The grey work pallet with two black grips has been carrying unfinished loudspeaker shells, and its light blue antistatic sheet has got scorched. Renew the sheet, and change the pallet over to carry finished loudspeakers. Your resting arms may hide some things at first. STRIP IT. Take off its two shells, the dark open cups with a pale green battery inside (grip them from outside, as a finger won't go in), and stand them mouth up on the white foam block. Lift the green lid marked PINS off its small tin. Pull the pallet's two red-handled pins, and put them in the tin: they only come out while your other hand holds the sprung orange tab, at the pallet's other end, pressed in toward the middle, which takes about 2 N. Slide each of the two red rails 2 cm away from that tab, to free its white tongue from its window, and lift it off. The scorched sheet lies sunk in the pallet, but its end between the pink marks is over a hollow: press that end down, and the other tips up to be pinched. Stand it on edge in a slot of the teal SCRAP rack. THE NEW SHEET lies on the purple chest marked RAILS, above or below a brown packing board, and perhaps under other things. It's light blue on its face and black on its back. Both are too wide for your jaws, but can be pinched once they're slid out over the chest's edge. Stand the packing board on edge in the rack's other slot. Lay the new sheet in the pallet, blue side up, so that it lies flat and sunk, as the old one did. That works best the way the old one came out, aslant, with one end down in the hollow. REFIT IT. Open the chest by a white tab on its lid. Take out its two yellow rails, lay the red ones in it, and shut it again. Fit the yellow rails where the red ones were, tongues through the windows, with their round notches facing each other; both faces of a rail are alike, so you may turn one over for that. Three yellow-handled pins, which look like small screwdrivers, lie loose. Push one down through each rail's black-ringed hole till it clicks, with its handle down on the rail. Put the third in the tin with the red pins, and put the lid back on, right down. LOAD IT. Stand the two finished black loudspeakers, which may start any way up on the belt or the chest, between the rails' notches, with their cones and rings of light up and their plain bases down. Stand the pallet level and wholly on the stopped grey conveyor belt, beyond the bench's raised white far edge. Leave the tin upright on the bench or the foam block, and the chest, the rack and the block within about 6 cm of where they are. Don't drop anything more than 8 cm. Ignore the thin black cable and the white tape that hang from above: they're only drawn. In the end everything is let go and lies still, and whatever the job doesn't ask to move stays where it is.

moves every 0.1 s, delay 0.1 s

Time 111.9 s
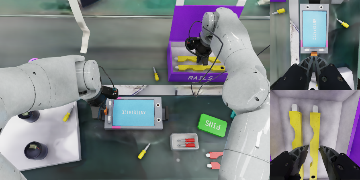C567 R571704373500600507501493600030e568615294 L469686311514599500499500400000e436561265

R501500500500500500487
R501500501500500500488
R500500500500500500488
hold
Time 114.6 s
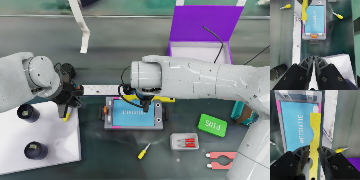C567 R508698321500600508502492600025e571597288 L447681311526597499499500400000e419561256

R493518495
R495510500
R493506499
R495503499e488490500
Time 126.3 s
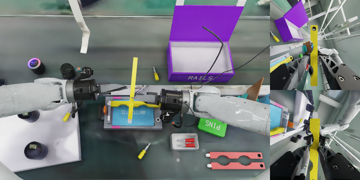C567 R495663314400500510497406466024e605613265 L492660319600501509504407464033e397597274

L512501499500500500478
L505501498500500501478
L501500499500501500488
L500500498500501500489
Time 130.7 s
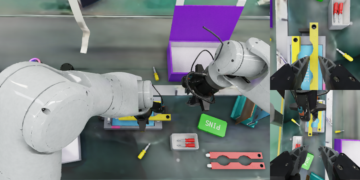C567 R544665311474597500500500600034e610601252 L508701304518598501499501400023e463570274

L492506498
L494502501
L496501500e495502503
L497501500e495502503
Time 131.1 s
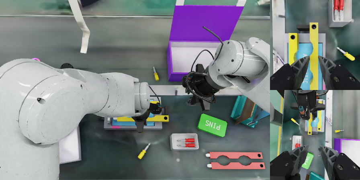C567 R544665312474597500500500600034e609601251 L507703303518598500499500400023e461572277

hold
hold
hold
L498501499
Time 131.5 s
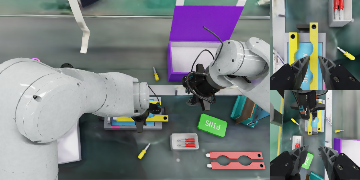C567 R544665312474597500500500600034e609600251 L506703303518598500499500400023e460572277

L496500498500500498490
L494500498
L491500500
L491500502
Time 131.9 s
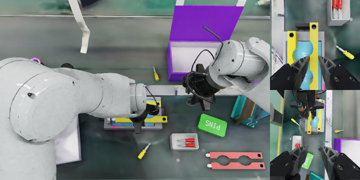C567 R544665312474597500500500600034e609600251 L505703302520598500498500400023e458572277

L491500502500500501490
L491500501500500502490
L492500501
L492500501e493500501
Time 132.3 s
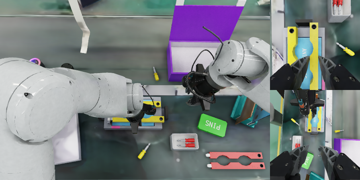C567 R544665312474597500500500600034e609600251 L502703302519598500498500400023e457571277

L491500501
L495500500
L497500500
hold
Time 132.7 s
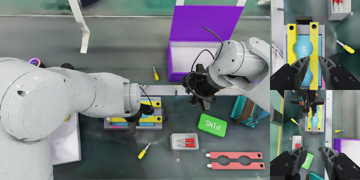C567 R544665312474597500500500600034e609600251 L500703302518598500498500400024e455571277

hold
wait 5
R499503508500500501540 L500500500500500501514
R499505515500500501540 L500500500500500501510
R518512500500500501532 L499491500500500500506
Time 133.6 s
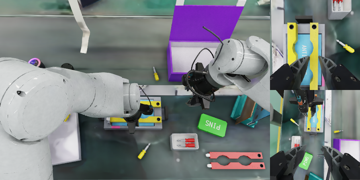C567 R544666314473596500500500600057e610601251 L499703302517598500498500400029e455570277

R536517483500500501513 L498480501
R544524465 L497475501
R542527456500501503500 L497475500
R539529451500501504500 L498485500
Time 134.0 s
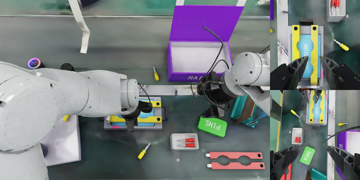C567 R559673306474596500500499600078e615611239 L498696302518598500499500400033e453567273

R538530452500501504500 L500495500
R538530452500501504500
R541531451499502503500
R545534447498502502500
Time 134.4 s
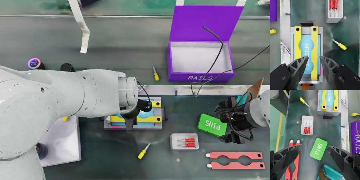C567 R575685289469595502499498600078e615631213 L498694302518598500499500400033e451565271

R544534446498502502500
R541530452498502502500
R537527456498502502500e483482464
R527519468e490475477
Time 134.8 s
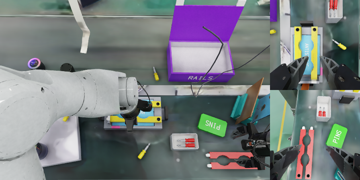C567 R592697271466594501498498600078e608633193 L498693302518598500499500400033e451565271

R518513475497502500500
R508506488
R503503495e499493498
R501501498e500494499
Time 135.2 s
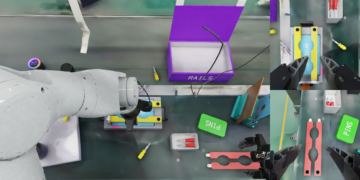C567 R598701264466594501500499600078e606628187 L498693302518598500498500400033e451565271

R501500498
hold
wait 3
R499507499
R497513499
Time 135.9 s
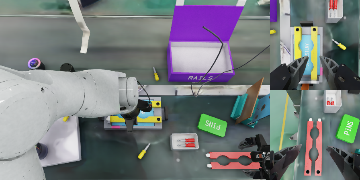C567 R599702263466594500500500600078e606626187 L498694302518598500498500400033e451565271

R494521498e504485505
R492525498e506482508
R492523494
R493518496
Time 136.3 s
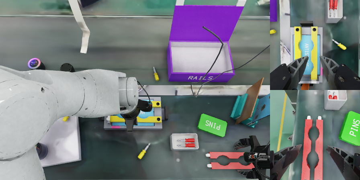C567 R596710263466594501501499600078e607623189 L498694302518598500498500400033e451565271

R496510498500500500460
R499504499500500500460
R500500499500500500470
R500500500500500500488
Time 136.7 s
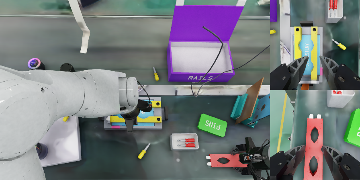C567 R595713263466594500500500600048e608622190 L498694302518598500498500400033e451565271

R500500500500500500488
R500500500500500500488
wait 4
R500491500
R500483500
R500478501
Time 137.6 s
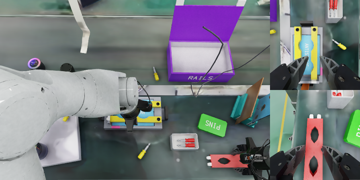C567 R595711262466594500500500600048e608622190 L498694302518598500498500400033e451565271

R500478501e498487497
R500487502e500488500
R501496499
R495494504
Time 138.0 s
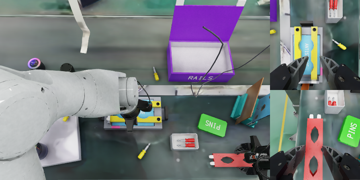C567 R595705263466594500500500600048e607619188 L498694302518598500498500400033e451565271

R491488508
R480474519
R472462528e510489518
R466454535e514487526
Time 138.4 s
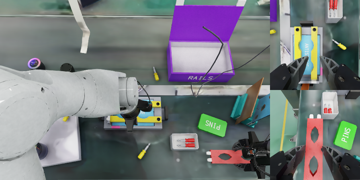C567 R589697267465594500502501600048e608619191 L498694302518598500498500400033e451565271

R465453533
R463452537
R463452542
R466459551e516502562
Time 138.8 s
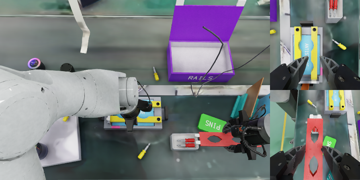C567 R575679280466594499502501600048e614618206 L498694302518598500498500400033e451565271

R469467558e511504572
R474482563
R478490569501500501490
R482496570
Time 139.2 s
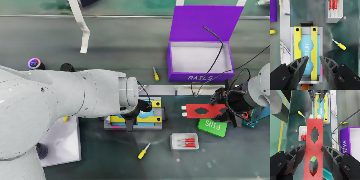C567 R563668304466594500501500600048e616620233 L498694302518598500498500400033e451565271

R484497570
R490504570
R495510570
R508522565
